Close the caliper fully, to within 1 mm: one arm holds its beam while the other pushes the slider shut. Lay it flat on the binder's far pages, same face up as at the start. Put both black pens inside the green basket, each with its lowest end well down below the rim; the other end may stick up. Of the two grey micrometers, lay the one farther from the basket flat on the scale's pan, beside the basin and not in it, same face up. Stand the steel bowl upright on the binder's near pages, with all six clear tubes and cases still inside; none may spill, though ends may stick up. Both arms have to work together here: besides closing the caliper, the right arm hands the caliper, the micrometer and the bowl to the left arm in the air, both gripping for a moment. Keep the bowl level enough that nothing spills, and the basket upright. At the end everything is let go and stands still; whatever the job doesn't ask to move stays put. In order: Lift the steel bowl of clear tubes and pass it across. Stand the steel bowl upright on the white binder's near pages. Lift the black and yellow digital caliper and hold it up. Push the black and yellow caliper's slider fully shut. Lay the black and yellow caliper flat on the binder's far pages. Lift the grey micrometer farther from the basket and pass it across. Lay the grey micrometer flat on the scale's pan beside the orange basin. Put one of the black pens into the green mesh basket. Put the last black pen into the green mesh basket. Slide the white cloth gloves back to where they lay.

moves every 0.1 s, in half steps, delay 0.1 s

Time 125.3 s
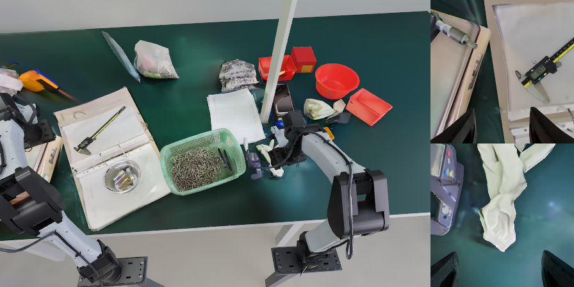C555 R556700367492597522595500532069 L350672376479587545591501541046

R496528505500496500496
R494552511
R494564506496494499500
R496564501490494498500
R496558499490496498500
R496548501492498499500
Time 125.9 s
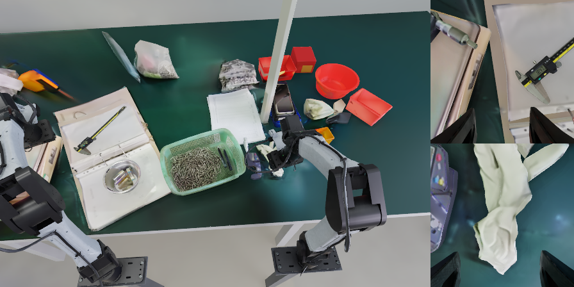C555 R555708370492596525594499534066 L350672376479587545591501541046

R498544499492498499500
R498540499492500499500
R499530497494500500500
R499528497494500498500
R499530497494500498500
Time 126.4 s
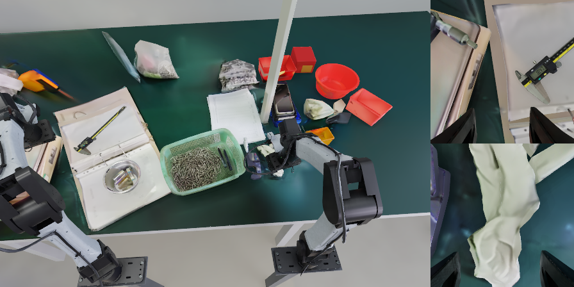C555 R555713371491597524594500535066 L350672376479587545591501541046

R499534497494500498500
R498536495492500499500
R498532495492500499500
R498526495492500499500
R498520495494500498500
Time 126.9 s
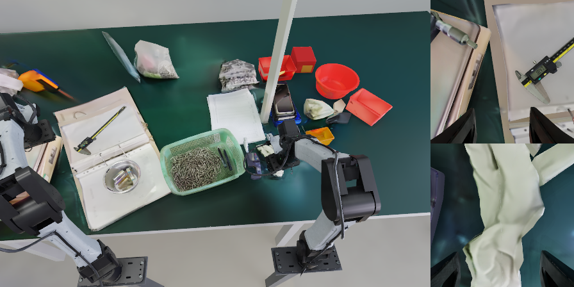C555 R554716371491597525594500535066 L350672376479587545591501541046

R498518495494500498500
R498518495494500498500
R498516495494500498495
R499514496494500498495
R499508497496500499494
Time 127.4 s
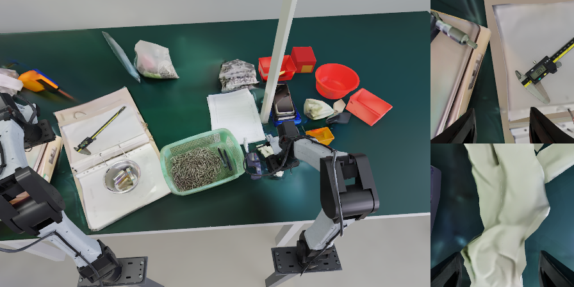C555 R554717371491597523594500535063 L350672376479587545591501541046

R500504500498500499494
R500500500500500500494
R500498500500500500494
R500498500500500500494
R501498503500500500494
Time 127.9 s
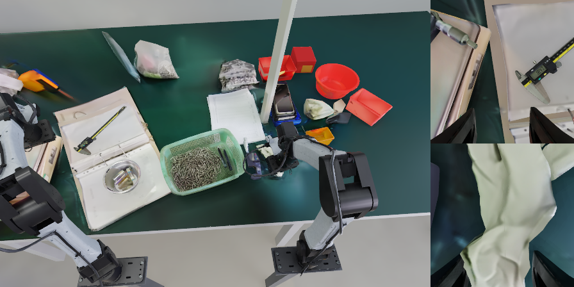C555 R554718371492597522594500535053 L350672376479587545591501541046

R499498502500500500494
R499498502500500500494
R499498502500500500494
R501498503500500500494
R501498503500500500494
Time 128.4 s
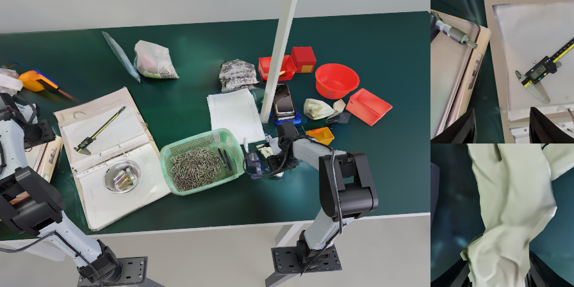C555 R554718371492597522594500535042 L350672376479587545591501541046

R499498502500500500494
R499498502500500500494
R501498503500500500494
R501498503502500501494
R501498504502500501494
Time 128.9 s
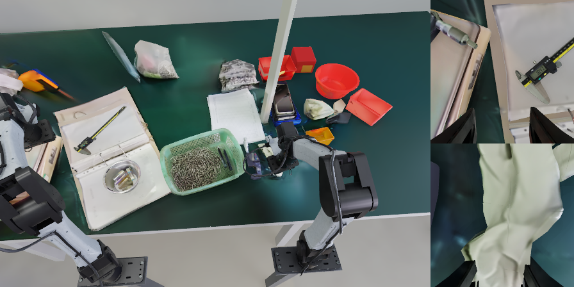C555 R554718370492597521594500535033 L350672376479587545591501541046

R501498503500500500494
R499498502500500500494
R499500502500500500494
R500500500500500500494
R500502500500500500495
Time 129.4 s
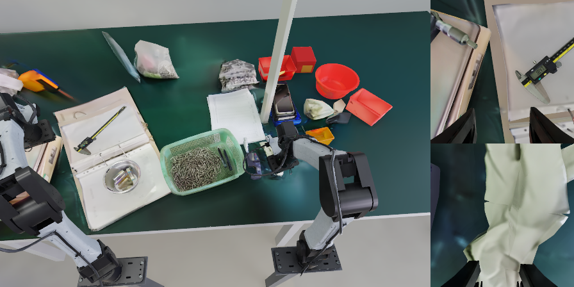C555 R554718371492597522594500535029 L350672376479587545591501541046

R500502500500500500495
R500502500500500500507
hold
hold
hold
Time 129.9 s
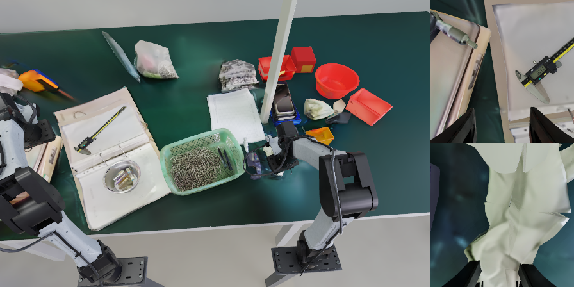C555 R554718371492597522594500535028 L350672376479587545591501541046

hold
hold
R500502500500500500514
R500502500500500500510
hold
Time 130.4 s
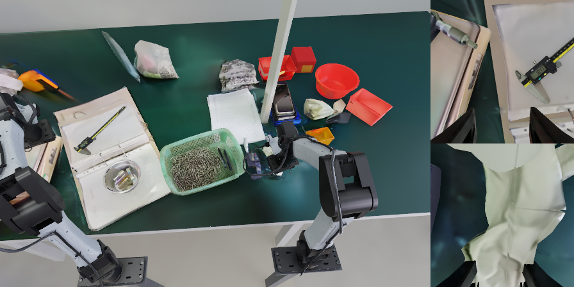C555 R554718371491597522594500535033 L350672376479587545591501541046

hold
R500496500
R500496500
R505494508503494499500
R509492516503488499500
R513492528503480499500
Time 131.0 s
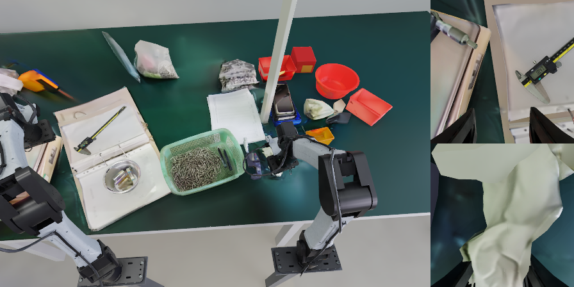C555 R554719371491597521593500536039 L350672376479587545591501541046

R514492537502474501500
R513494528500480500500
R509494522499480502500
R507494522499480502500
R509494522501482503500
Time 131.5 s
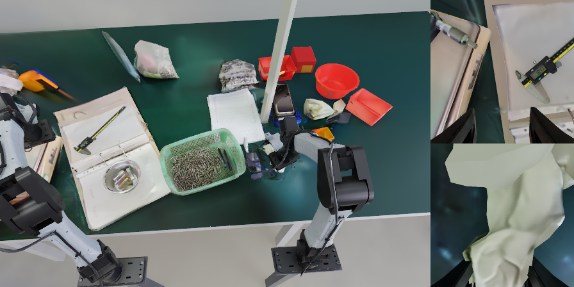C555 R556718376491597520588499547039 L350672376479587545591501541046

R508494520501484504500
R507496517499484504500
R506498519499484504500
R506498519499484502500
R503496514499488502500
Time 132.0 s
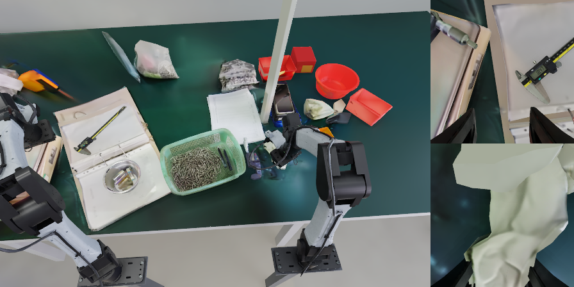C555 R558719379489597519583499555039 L350672376479587545591501541046

R503496510501492504500
R502496505
R501496503
R501496504
R501496503
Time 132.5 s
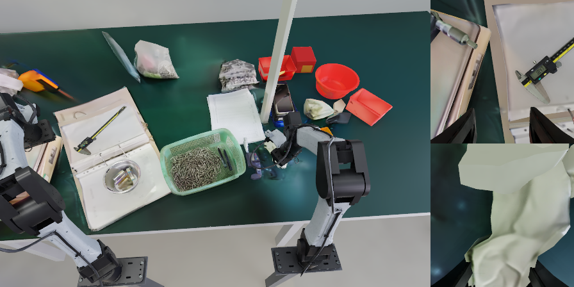C555 R558719380488597519581499559039 L350672376479587545591501541046

R501496504
hold
hold
hold
hold
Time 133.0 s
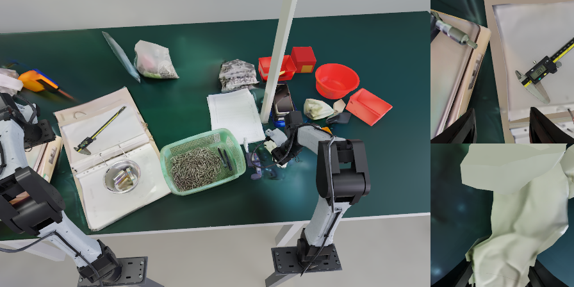C555 R558718381486597519581500559039 L350672376479587545591501541046

hold
R501500498498502499529
R501500498501502498529
R500500500501502498514
hold
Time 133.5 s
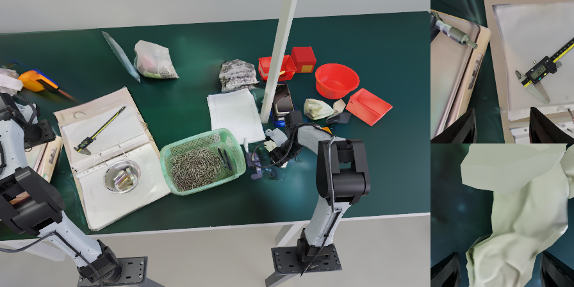C555 R558718381486597519581500559066 L350672376479587545591501541046

hold
hold
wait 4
R502490501
R501480503
R500462506
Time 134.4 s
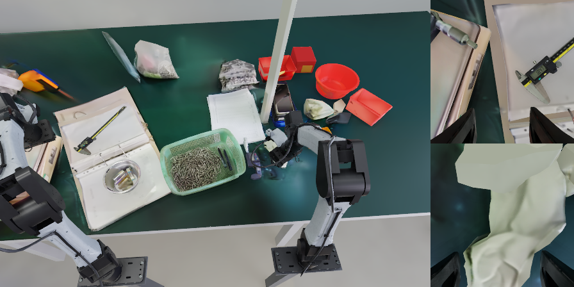C555 R559718381487597518581500558066 L350672376479587545591501541046

R499446515
R503420510508498501500
R509400499508498501500
R512384491512498502500
R515378495515498501500
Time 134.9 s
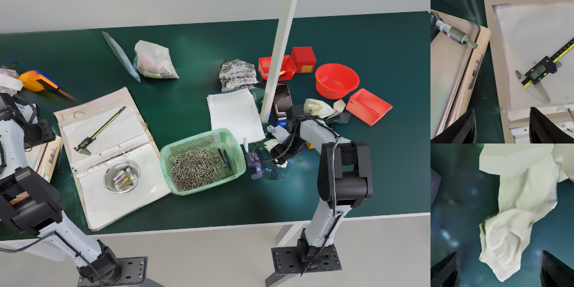C555 R559709378487598513581503558067 L350672376479587545591501541046

R512412502515498501500
R505448508513496500500
R502474507508494501500
R501482504506494502500
R501482504506496502500
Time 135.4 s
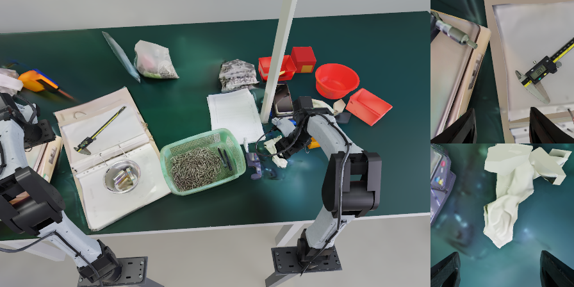C555 R561698377487598517582501557067 L350672376479587545591501541046

R501482504506496502500
R499482504506496502500
R499484504
R497488503
R497494501
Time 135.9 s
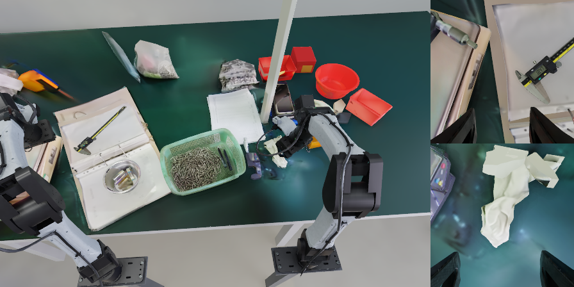C555 R561696378487597519581499559067 L350672376479587545591501541046

hold
hold
hold
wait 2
R487506508511504506495
R474512518521508514495
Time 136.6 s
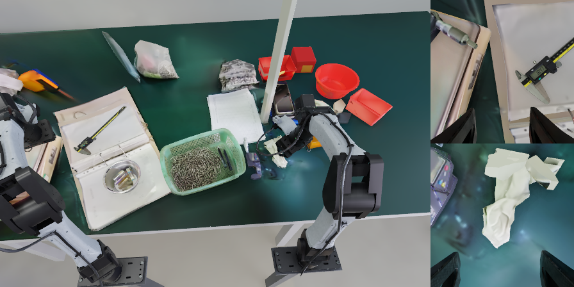C555 R561695378486597520581499559066 L350672376479587545591501541046

R464524517525510520494
R457536506519514524494
R455544501516514525494
R454542498515512524494
R461536490508510520494
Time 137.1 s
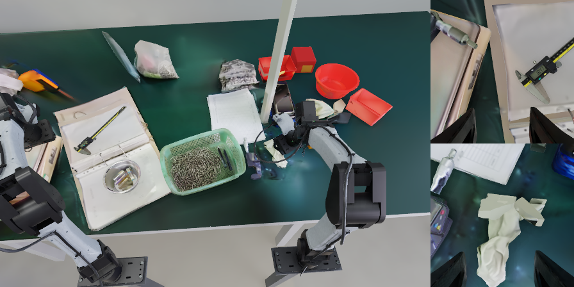C555 R556697386478587545584494553056 L350672376479587545591501541046

R471540485499508515494
R480540484497506509494
R484542486495504507494
R485544484494502506494
R485544484494502504494
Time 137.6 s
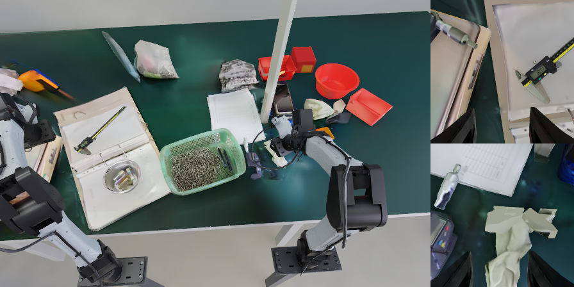C555 R553700387474582551587497550046 L350672376479587545591501541046

R485546484492500504494
R485550484492500504494
R486546484490500503494
R488546481489502502494
R488544481489502502494
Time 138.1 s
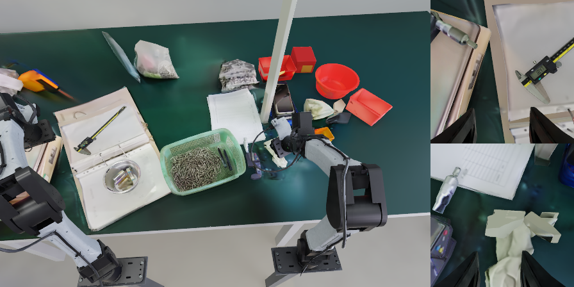C555 R553701388473580553587496550035 L350672376479587545591501541046

R488544481487500502494
R490542481487500502494
R489540483489500502494
R491536484489500500494
R495522490493502502494
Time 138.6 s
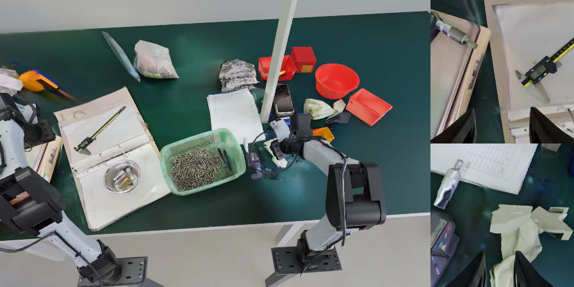C555 R552704386472582551587499550024 L350672376479587545591501541046

R499508497497502501494
R502502501500502500494
R502502501500500500494
R501502498500500500494
R501502498500500500494
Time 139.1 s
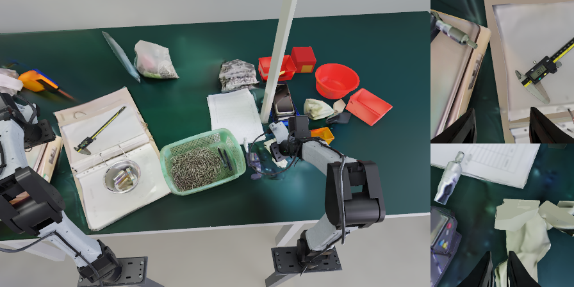C555 R551706385472582549587500549014 L350672376479587545591501541046

R502500501500500500495
R501498503500500500495
R501498503501500498495
hold
hold
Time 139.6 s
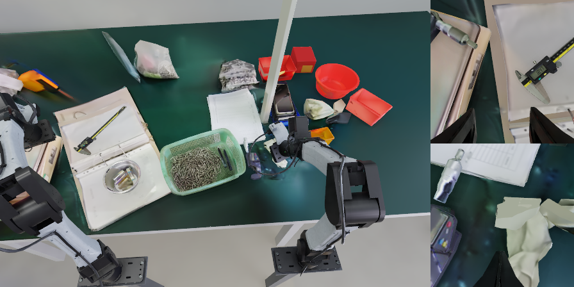C555 R551707385472583549587500549000 L350672376479587545591501541046

hold
R498512506
R494524511
R494540511
R494550506
R495544502
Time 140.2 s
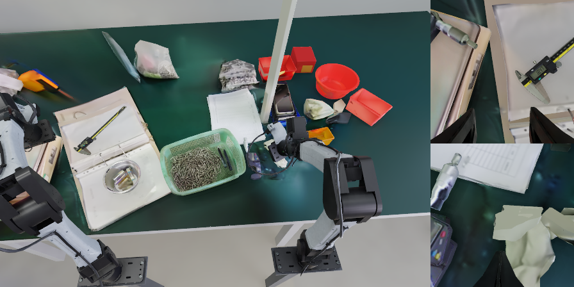C555 R550710388471582550587499550000 L350672376479587545591501541046

R496534501
R495520507
R494514511
R495506515
R494496523
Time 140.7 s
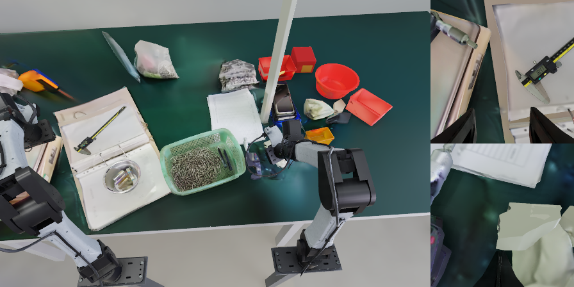C555 R548716388471583548586501550000 L350672376479587545591501541046

R494482530
R493474531506502500500
R493472531
R492474527
R490478528
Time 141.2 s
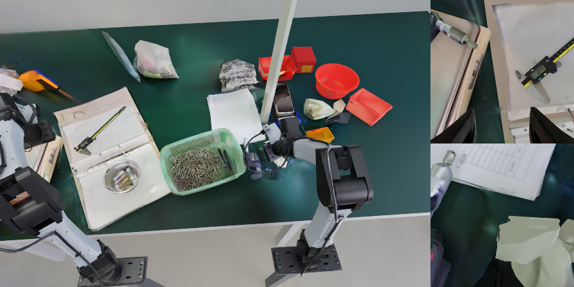C555 R547715391471583548587501550000 L350672376479587545591501541046

R489478530
R488482534
R488484534
R488490534
R490492533
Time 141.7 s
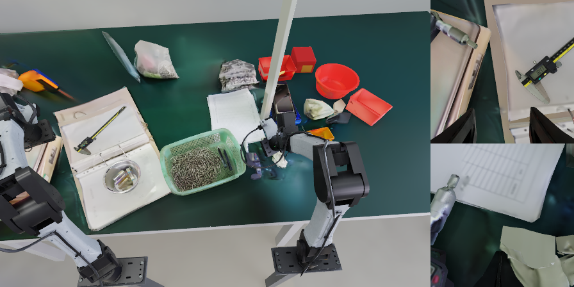C555 R544713395471582548586501551000 L350672376479587545591501541046

R492492529
R492490527
R494478521
R498468518
R502452513
